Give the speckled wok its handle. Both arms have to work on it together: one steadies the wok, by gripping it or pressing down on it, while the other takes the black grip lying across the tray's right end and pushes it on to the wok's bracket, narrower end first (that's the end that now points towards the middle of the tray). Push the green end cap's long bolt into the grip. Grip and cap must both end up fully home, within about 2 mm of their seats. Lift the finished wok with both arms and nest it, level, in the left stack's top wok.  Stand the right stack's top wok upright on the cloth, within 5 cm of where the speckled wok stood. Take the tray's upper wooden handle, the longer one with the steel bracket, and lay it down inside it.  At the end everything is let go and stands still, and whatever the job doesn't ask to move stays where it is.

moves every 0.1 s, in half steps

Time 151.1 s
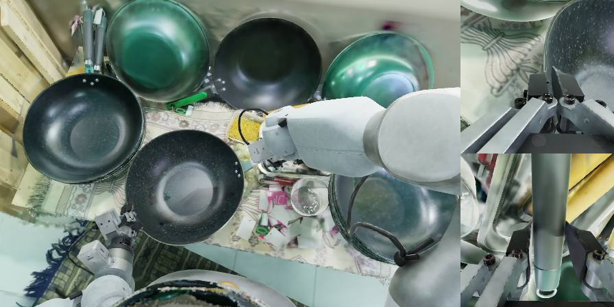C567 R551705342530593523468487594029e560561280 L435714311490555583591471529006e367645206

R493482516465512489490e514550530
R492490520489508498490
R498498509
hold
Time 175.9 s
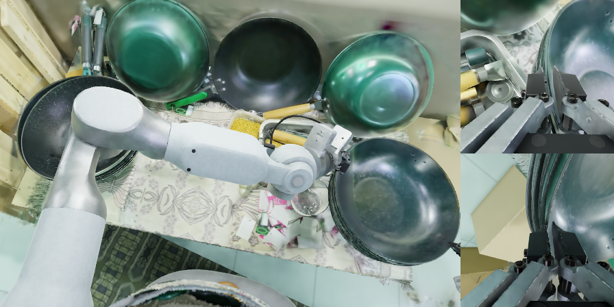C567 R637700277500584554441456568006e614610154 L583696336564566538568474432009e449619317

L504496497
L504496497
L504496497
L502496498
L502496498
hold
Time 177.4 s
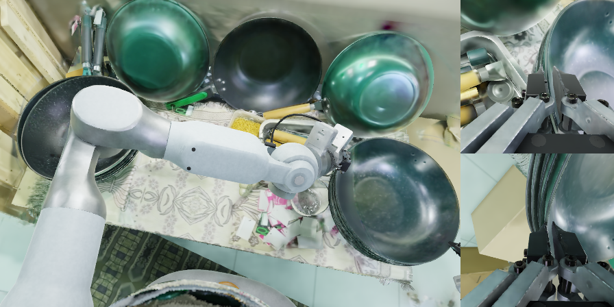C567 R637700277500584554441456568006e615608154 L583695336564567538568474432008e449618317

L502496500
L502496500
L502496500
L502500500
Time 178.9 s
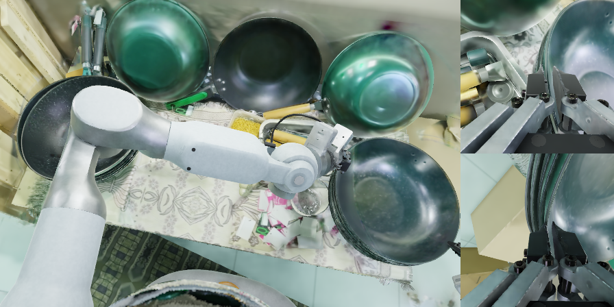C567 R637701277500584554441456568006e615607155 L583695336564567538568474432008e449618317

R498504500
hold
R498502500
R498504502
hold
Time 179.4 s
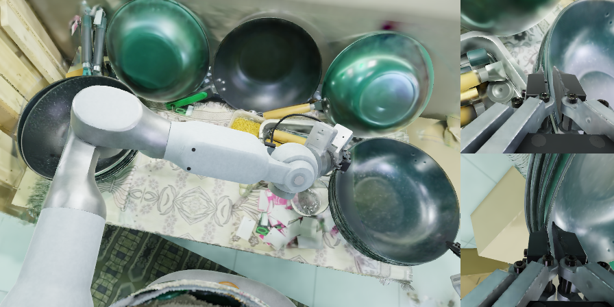C567 R636702277500584554441456568006e615607155 L583695336564567538568474432008e449618317

hold
hold
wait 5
R500500498500500500494
R502500498500500500494
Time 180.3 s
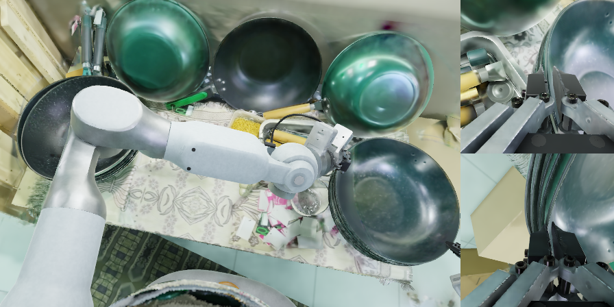C567 R636702277500584554441456568005e615607155 L583696336564567538568474432008e449618317

L502500498
L502498500
L502496500
L500494500
L500494500
L502494500
L502494500500500498493
L500496500500500500493
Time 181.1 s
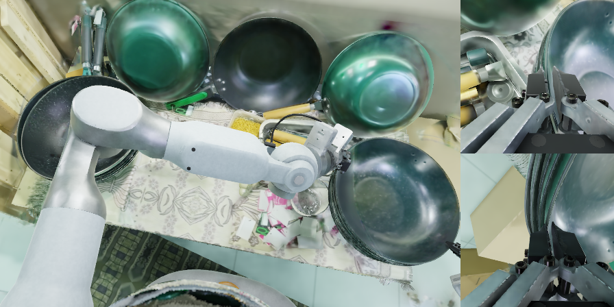C567 R636702277500584555441456567005e615607155 L583695336564567538568474432008e449618317

L500496500500500500493
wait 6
L500500500500500500514
L500500500500500500507
hold
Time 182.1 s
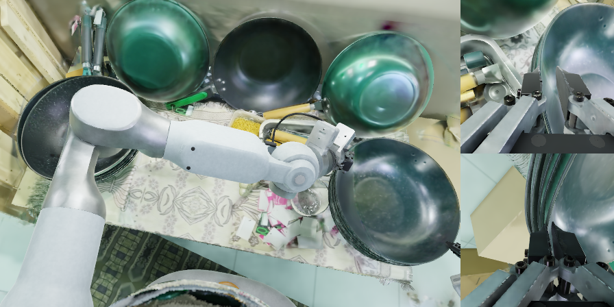C567 R636702277500584554441456567005e615607155 L584693335565566538568473431014e448617317

L495510503
L495510503
L496506503
L497500505
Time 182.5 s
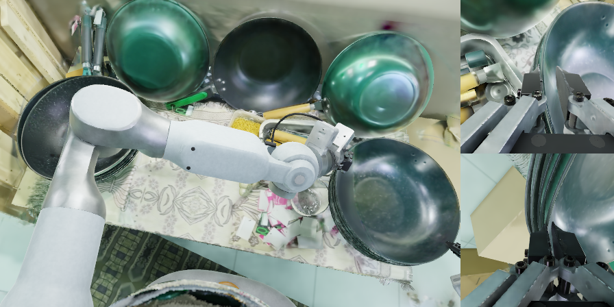C567 R636702277500584554441456567005e615607155 L584694336564566538568473432014e448617317

L497494505
L498494502
L499494504
hold
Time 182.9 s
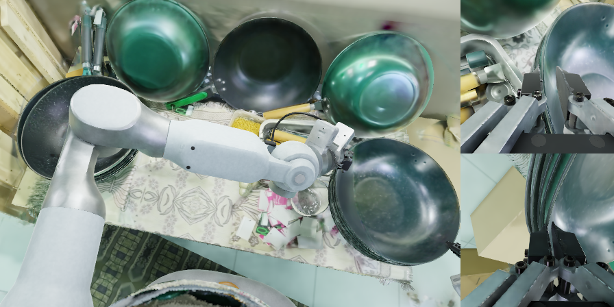C567 R636702277500584554441456567005e615607155 L584693336564567538568473432014e448617317

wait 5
L500504498
L500510498
L502508498500500500493
L502508498500500500493
L502504498
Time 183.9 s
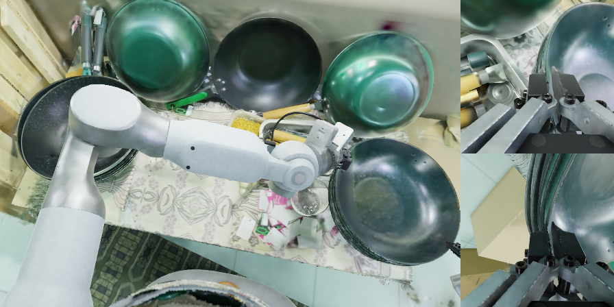C567 R636702277500584554441456567005e615607155 L583694336564567538568474432005e448617317

L502504498
L502504498
L502504498
hold
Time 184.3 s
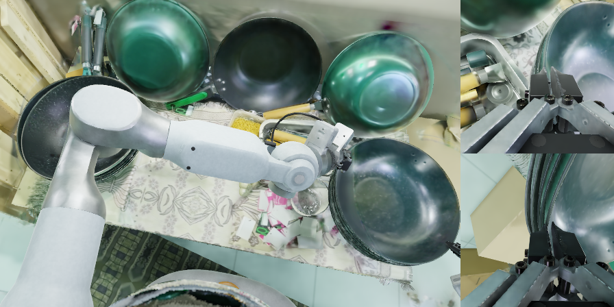C567 R636702277500584554441456567005e615607155 L584694336564567538568473432004e448618317

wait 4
L500502498
L500504498
L500506498
L500506498
L500508498
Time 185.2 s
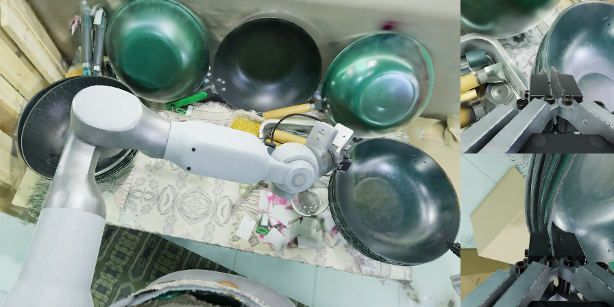C567 R636702277500584554441456567005e615607155 L584695336564566538568473432004e449618317

L499508496
L500500500
hold
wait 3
L500502500500500500496
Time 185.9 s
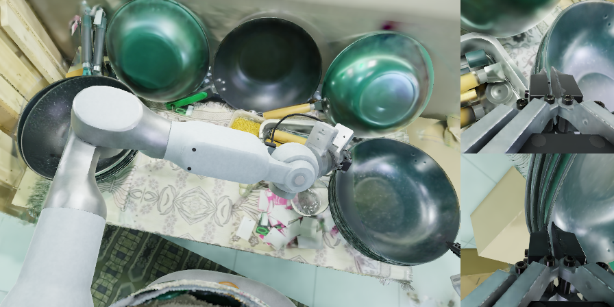C567 R636702277500584554441456567005e615607155 L584695336564566538568473432004e449618317

hold
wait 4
R500496500 L500496500
R500490502 L502492500
R500482502 L502484500
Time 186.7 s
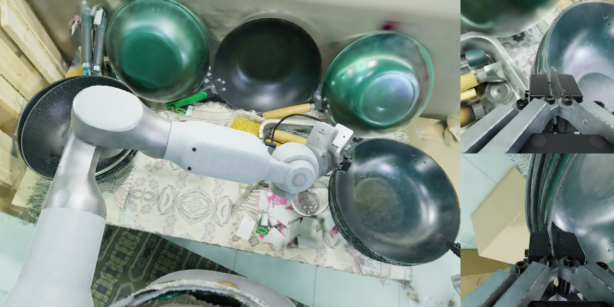C567 R636701277500584554441456568005e615607155 L584695336564567538568473432004e449618317

R502476502 L504474501
R503474505 L505470503
R504474507 L505470505
R501482506 L503478505
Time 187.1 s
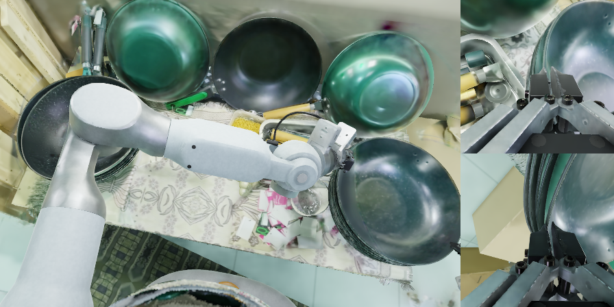C567 R637698276500585553441457568005e614607154 L584692335564567538568473432004e449616317

R501488506 L503484505
R501490506 L503488504
R501490506 L503488505
R499492506 L503490505
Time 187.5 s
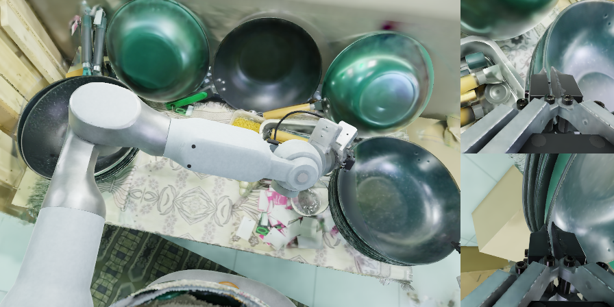C567 R637698277500584554441457568005e614607154 L584691335564567538568474432004e449616317

R499494504 L501494504
R499496504 L500496502
R498498502 L500496502
hold
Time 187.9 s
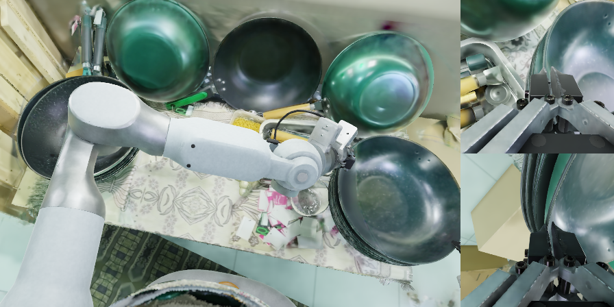C567 R637697277500584554441456568005e614607154 L584691336564567538568474432004e449615317

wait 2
R500484502 L502484500
R502468502 L504468501
R493444507502498498496 L492446502502498498497
R484430511501496496496 L476434503
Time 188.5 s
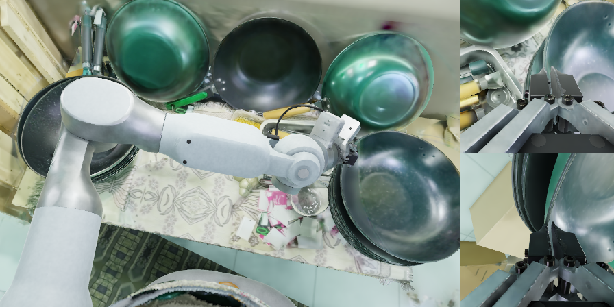C567 R636689278500584554440457567005e613607153 L583683336564566539569473432004e446612317

R463412520503494493496e495486495 L452422505501496494497
R450400524502492491496e498486498 L434416507500494492497e420480497
R429412532500488488496 L407438506498490490497e396494490
R416428537497484486496 L391460505498488488497
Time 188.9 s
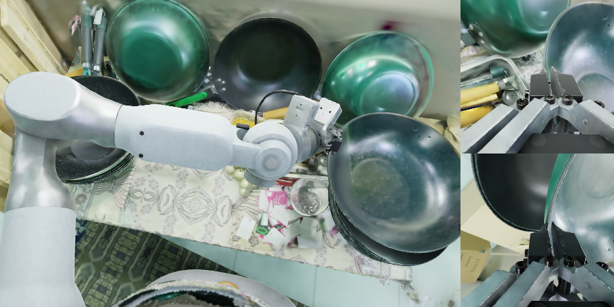C567 R624671283502584555434460563005e614605154 L568668339566561543571468437004e428609316

R402454542495482487496 L374492502496486489497
R398470543495482487496 L370510501496484489497
R394482541493482487496 L369526499494484491497
R394486541493482487496 L371528497494486491497
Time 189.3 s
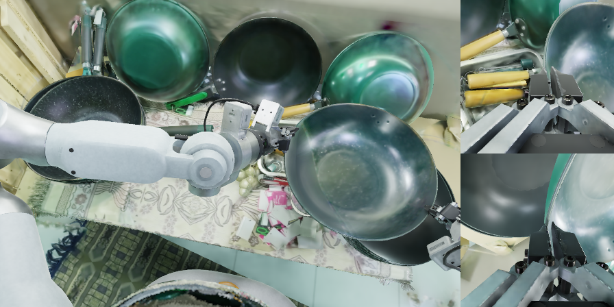C567 R604664292503585552424469557005e622606167 L541668341566557549574460446004e402611307

R394496539495480487496 L370536493494484489497
R393506535496480489496 L371546487492484491497
R397526526496480491496 L377564475493484493497
R401540524496480493496 L382572470495482493497
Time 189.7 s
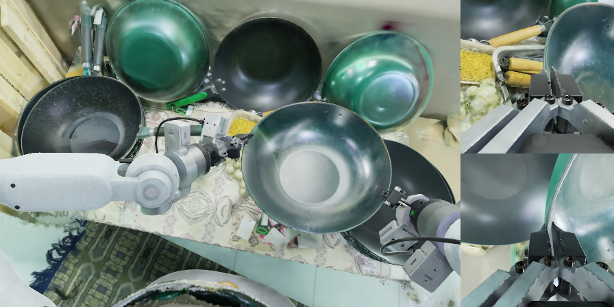C567 R583667299503586551415476547005e631609188 L515677339564553556577453457004e379615290

R405558515495480495496 L386586461493482497497e434498423
R407566512495480495496 L390588459494482499497e448490431
R406570510498480498496 L390580459494482501497
R403572513498478502496e502502593 L386574459496482503497
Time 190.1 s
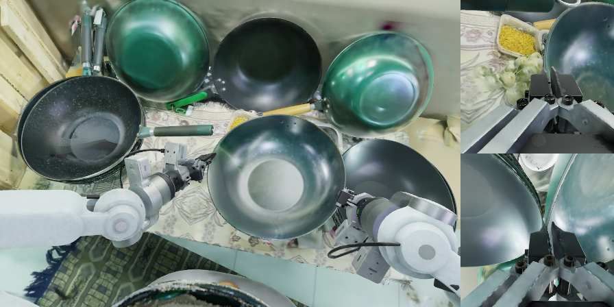C567 R564679303498586550409478535005e633612208 L492692333556553564581451468004e367614273

R399574514497480507496e498498594 L384562462497484507497
R397572516500480508496 L383552466498482511497e464476420
R396572521502480512496 L382542468500482512497e468474419
R396576519501482514496 L384538468499484515497
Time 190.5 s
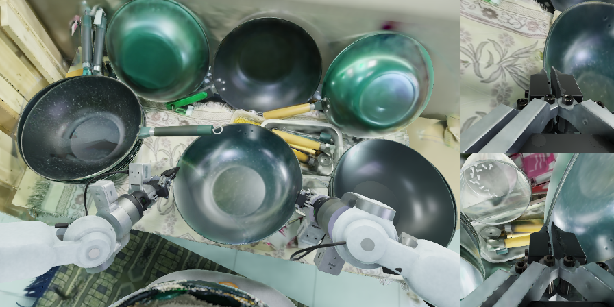C567 R543693308485585551407471522005e631615226 L467701328543555571588458479004e359611256

R400572518500482512496e475508599 L390534471498484513497
R406568519500484510496e469498600 L399532473500484512497
R426554517499486506496 L422530477500488508497
R442544514499488506496 L439526481499490506497
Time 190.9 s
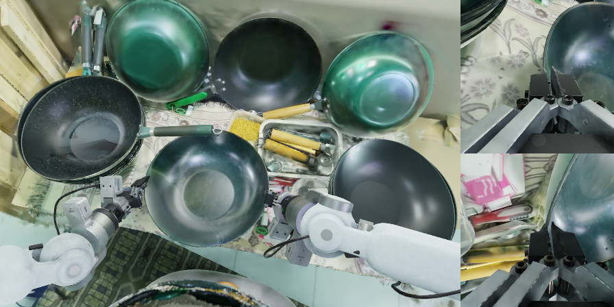C567 R525704312474583549408463512005e626617244 L447706324531557576593465488004e356608240

R454538513501492504496 L455526489499492504497
R462534512500492502496e471486559 L462528493498494502497e497506476
R468530512500492500496e471474559 L469528496e498508480
R474524515500494498496 L475524499500496500497
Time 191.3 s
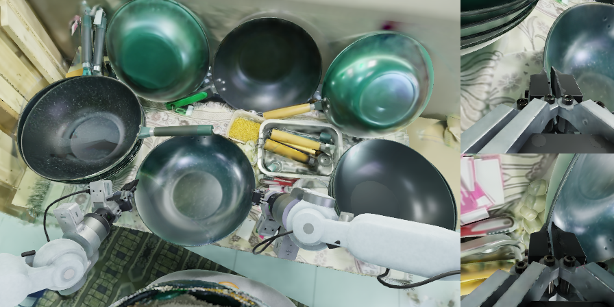C567 R518710315470582548408462507005e621616253 L439710324527558577594467492004e356609236

R485514507 L487516498
R494508499 L497512495
R497508495 L500510492
R497508495 L502510491
R498508492 L502508491
R498508492 L502508491e499502494
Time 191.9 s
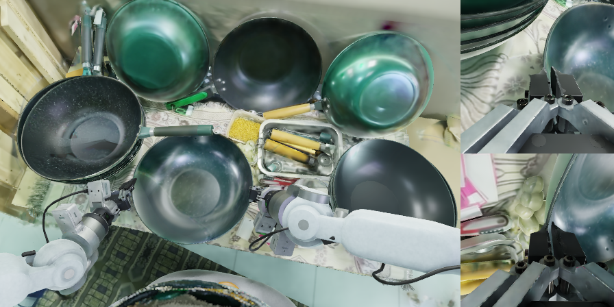C567 R517711317470582549408462507005e620616255 L438711325526557578594467492004e356609237

R498508492 L502508491
R499508494 L502508491
R499508494 L502508491
R498508492 L502508491
R499502496 L501504496
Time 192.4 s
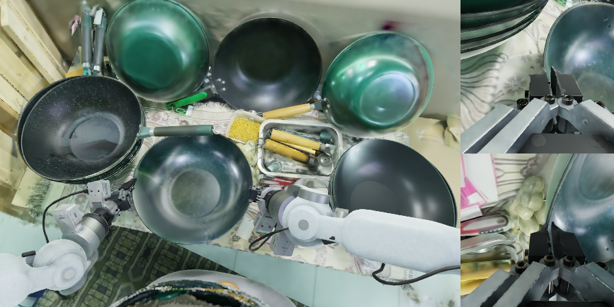C567 R517711317470582549408462507005e620616255 L438711325526557578594467493004e356609236

R500498500 L500502498
R500500498498498500518 L500502498496500499519
R500502498500498500518e497488507 L502502498498500500519
R500502500500500500515e497488507 L502500498500500500515
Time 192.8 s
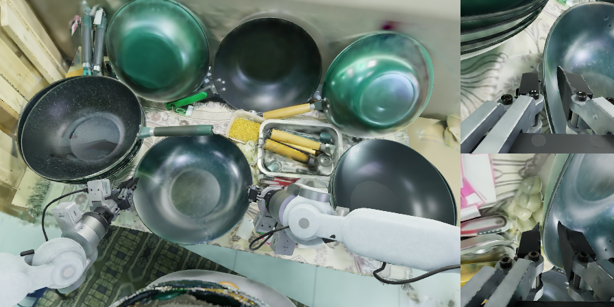C567 R516710317469582548408462506018e620615256 L438711325527558577594467492019e356609235

R502502500500500498506 L501502496498500500506
L499504496
R504502499 L497504496
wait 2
R508482498 L495484497500506500500
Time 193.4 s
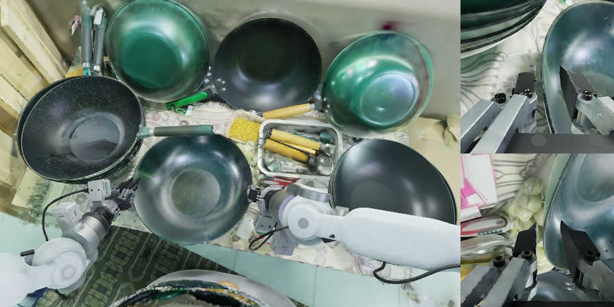C567 R517710316470583548408462506022e620614255 L438711324528558576594467492022e356609232

R516462499 L493466495500514500500
R536446519487520509500 L494442491502526500500
R556444538477538517500 L500430482502538500500
R576460575468560525514 L497442484502532500500
